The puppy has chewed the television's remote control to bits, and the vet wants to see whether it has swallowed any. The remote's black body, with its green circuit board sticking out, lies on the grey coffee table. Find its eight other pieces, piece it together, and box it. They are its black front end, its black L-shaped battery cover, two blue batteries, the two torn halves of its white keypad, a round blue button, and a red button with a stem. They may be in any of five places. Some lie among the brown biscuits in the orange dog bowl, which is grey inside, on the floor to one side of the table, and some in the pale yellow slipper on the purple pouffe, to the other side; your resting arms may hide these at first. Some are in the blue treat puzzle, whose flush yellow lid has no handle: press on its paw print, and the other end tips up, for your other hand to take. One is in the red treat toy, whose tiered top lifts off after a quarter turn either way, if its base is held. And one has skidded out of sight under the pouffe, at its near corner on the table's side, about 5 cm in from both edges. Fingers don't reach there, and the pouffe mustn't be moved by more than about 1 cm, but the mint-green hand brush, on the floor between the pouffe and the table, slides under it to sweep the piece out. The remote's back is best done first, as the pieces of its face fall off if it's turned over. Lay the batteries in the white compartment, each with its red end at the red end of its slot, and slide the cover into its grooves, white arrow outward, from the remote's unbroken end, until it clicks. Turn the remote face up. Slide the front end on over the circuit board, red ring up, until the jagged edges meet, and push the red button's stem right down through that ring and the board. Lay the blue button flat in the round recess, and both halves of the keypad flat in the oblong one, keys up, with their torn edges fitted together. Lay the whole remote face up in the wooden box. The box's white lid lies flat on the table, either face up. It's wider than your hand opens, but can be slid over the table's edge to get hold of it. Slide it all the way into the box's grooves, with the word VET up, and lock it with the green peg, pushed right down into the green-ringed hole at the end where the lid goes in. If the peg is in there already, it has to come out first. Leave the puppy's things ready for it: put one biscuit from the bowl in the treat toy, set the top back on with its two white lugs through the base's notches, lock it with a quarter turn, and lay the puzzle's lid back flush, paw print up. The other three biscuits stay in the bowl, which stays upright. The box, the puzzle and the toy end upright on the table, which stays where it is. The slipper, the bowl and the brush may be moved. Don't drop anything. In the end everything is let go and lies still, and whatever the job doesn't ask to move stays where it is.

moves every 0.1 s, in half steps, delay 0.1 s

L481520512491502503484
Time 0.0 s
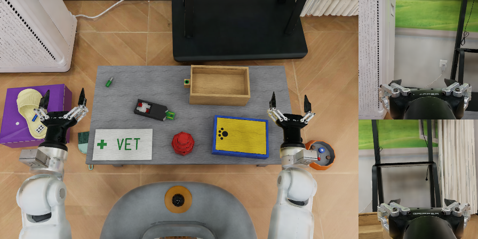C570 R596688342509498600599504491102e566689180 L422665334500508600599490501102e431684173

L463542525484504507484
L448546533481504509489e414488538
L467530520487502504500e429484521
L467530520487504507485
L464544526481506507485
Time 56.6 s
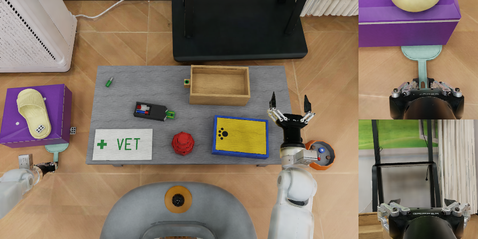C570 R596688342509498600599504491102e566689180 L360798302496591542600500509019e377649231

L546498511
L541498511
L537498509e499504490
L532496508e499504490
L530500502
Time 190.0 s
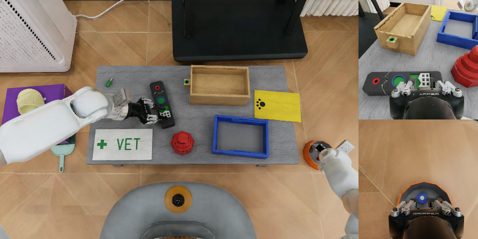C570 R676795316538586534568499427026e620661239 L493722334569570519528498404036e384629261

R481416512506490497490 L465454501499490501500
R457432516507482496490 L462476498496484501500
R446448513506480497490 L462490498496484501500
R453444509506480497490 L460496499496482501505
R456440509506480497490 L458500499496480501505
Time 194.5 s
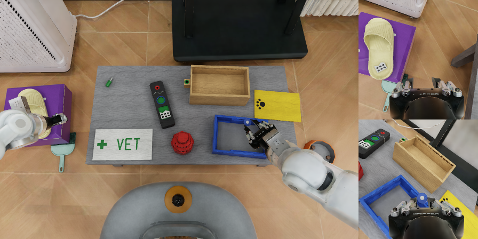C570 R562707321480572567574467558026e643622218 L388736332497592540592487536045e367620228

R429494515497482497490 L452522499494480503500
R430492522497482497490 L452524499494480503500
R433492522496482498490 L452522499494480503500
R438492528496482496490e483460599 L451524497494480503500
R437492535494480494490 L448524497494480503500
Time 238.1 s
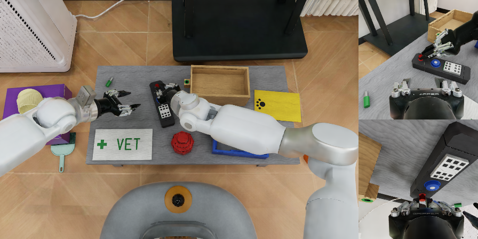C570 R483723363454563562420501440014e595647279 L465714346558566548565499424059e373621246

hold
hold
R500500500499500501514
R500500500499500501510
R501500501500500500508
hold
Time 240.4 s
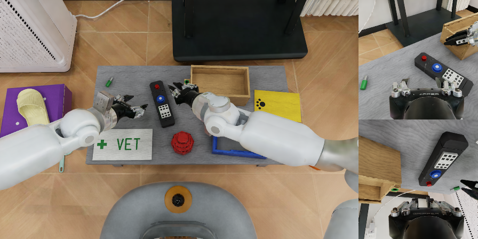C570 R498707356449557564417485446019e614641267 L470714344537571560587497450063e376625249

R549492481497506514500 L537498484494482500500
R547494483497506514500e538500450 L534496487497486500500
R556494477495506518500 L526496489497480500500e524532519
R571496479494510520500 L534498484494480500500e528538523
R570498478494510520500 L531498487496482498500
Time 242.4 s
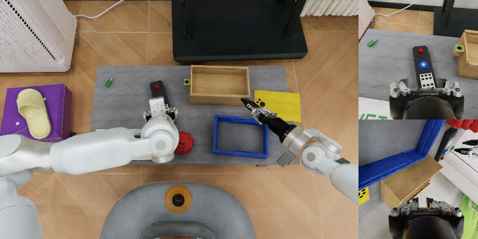C570 R561701339439529574434430473018e643624222 L488714336492580559598497517070e406645273

R567506480495510515500 L518496496497480503500
R563510482494508514500 L516494499498484504500
R563510482494506514500 L507494504501496504500
R567508480494508517500 L500496506
R564510483494508514500 Le509454519
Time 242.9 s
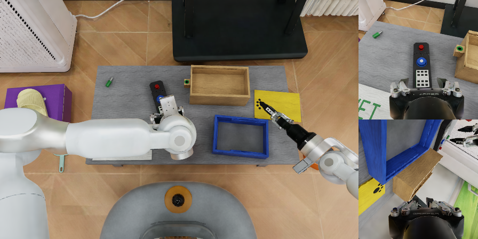C570 R577701336441521577444420479018e644620218 L492714334484582555596499530070e415633284

R561512480494508514500 Le514442523
R568510479495508518500 L500494506
R567512478495508515500
R568518479493510515500 L502504496e514454517
R568520479494510520500 Le518438522
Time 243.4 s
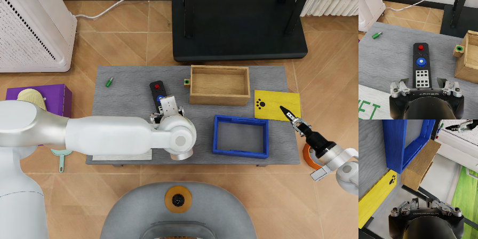C570 R593701331443515581455412485018e644618215 L492714334485582555596498529070e417627287

R560522482494508517500 L498494507
R556532483494508517500 L496500501
R558534483494510522500 Le517452515
R543534484494506514500 Le521442516
R539542485494506514500 L497494506
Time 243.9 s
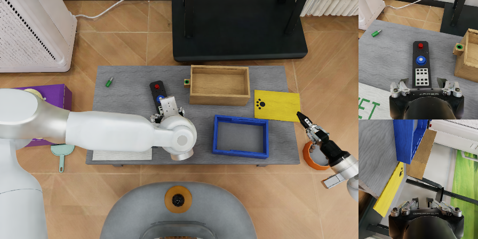C570 R608705328448509585470405491018e644622216 L492714334485582555596498529070e419619289

R543550487495510521500e489554503
R529544489494508514500e492542497
R527546491495508513500 Le518456510
R528548495497508517500 Le521454510
R523558489494506517500 L497496506
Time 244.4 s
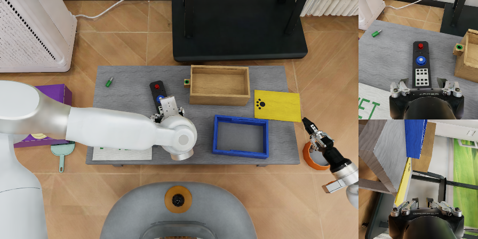C570 R616714326452504588484401495018e641632217 L492714334485582555596498529070e422613291

R521548491495506513500
R519538493497506508500
R511532495497504508500 Le514472506
R510526496497504508500 Le514470506
R510522496498504507500 L498496504
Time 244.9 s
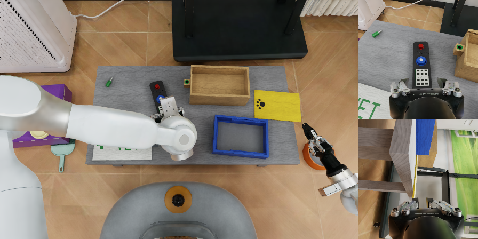C570 R621724325456501590494400498018e638642219 L492714334485582555596498529070e423610292

R506520494497502506500
R506520494497502506500
R506518497e490524490
R504518496498502504500e489524488
R507510499
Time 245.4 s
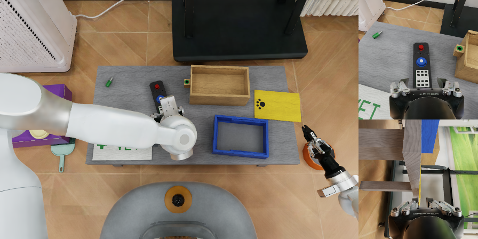C570 R622728324457501590497400500018e636646219 L492714334484582556596499529070e424608292

R503506497
hold
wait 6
L498522504
L497538508
L493544507
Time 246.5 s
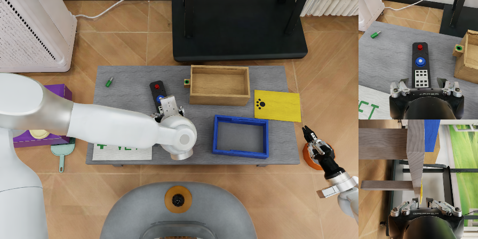C570 R623729324458500591499400500018e635648218 L492716335485582556596498529070e424609292

L494530506
L496526507
L498524507
L497522506
L497518503
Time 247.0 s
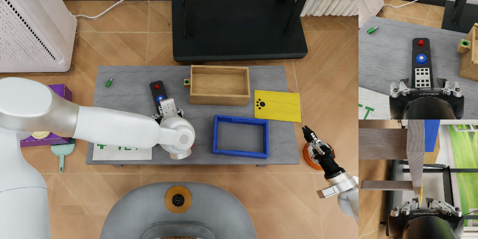C570 R623729324458500591499400500018e635648218 L491723337485582556596498529070e426613292

L496516504
L497518503
L498518504
L499514501
L499506501500500500460e494516497
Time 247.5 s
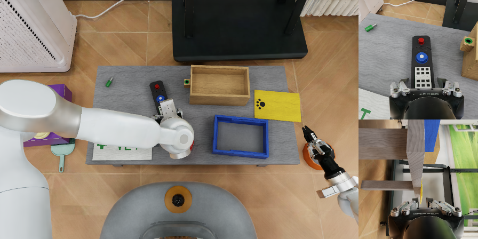C570 R623729324458500591499400500018e635648218 L491726338484582556596498529070e426615292

L500504500500500500460e493512496
L496502498497498500460
L499502499497498500460
L499502499500500500460
L497502497500500500460
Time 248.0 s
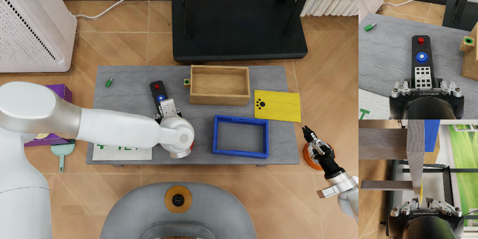C570 R623729324458500591499400500018e635648218 L491727338485582556596498529054e425617292

L497502497
hold
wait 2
L500476500500504500490
L501450501500510500490
L510434510503524500490
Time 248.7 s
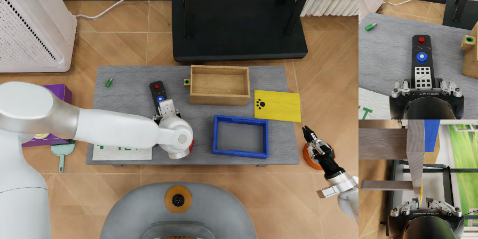C570 R623729324458500591499400500018e635648218 L490725337485582555596499528054e424615291

L515434516504532499490
L512442513504534499490
L510444513503534500490
L512446513503536500490
L512444516504536499490e451466475
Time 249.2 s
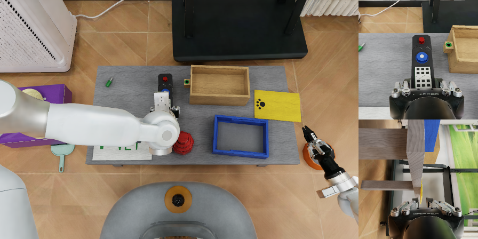C570 R623729324458500591499400500018e635648218 L493712338501583556600499500054e414604288

L512450516504536499490e454474472
L519452517503534497490
L524456519503534497490
L522460523504534499490
L519468526504532502490
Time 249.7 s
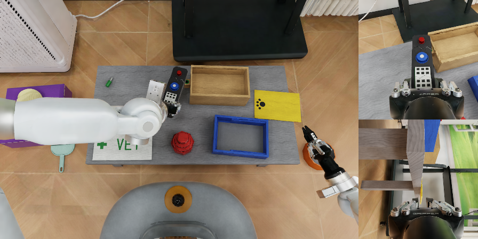C570 R623729324458500591499400500018e635648218 L498703340521582553594497467054e405597282

L522472529504530502490
L526478530504530499490e493498496
L528484532504530499490e496502498
L533488535501532499490
L539490535503534500490
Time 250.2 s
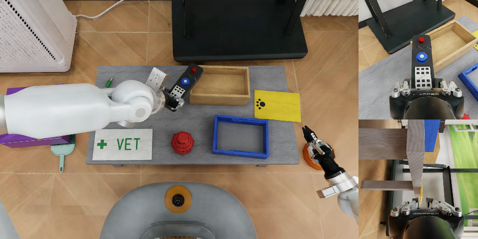C570 R623729324458500591499400500018e635648218 L505700344536582545581497441054e404595281

L537488539506534500490
L537490536503534500490
L536492538503532500490
L536490540504530502490
L536492538503530500490e555480523
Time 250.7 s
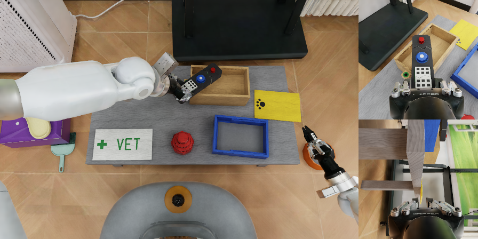C570 R623729324458500591499400500018e635648218 L515700349548582532558497419054e411593285

L539492538503532500490e559480524
L539492543506534500490
L544492546506536500490
L541498541503536500490
L536502538503532500490
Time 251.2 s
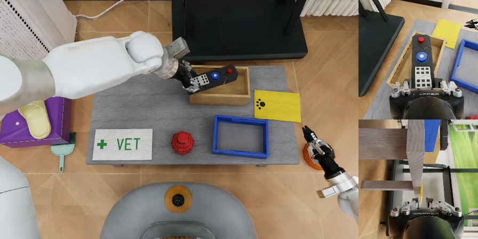C570 R623729324458500591499400500018e635648218 L526700355556581514529497404054e425593291

L518500530504518502490
L514504523504516502490e524530510
L517506517503520500490e525538509
L524502516502514496490
L518500516503512497490
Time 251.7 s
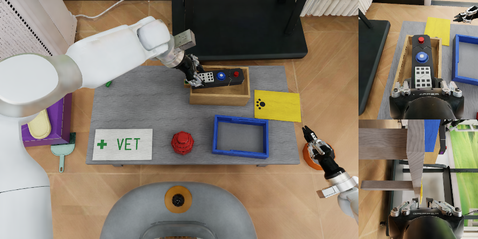C570 R623729324458500591499400500018e635648218 L530702359558582504510497401054e435599294

L511502512501514499490
L511506509503514500490
L510508513503512500490e521530505
L510508510501512501490e523536503
L514500509501508499490
